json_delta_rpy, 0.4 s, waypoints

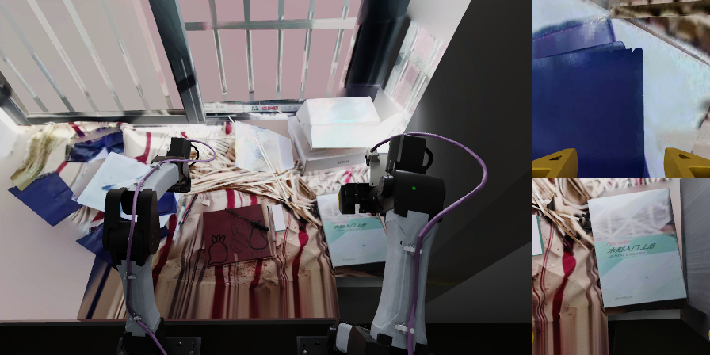R 269 -280 316, 46 -2 -89, -2 -100 2, 93. L 491 268 48, 34 39 -86, 13 -92 -36, 44. Camera -95 -48 942, 57 0 -82, -1 -100 0

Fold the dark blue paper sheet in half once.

{"right": {"position": {"x": -0.1, "y": 0.0, "z": 0.1}}, "left": {"position": {"x": -32.6, "y": 11.2, "z": 98.9}, "rotation": {"roll": -10.1, "pitch": -4.0, "yaw": 0.4}, "grip": 0.68}}
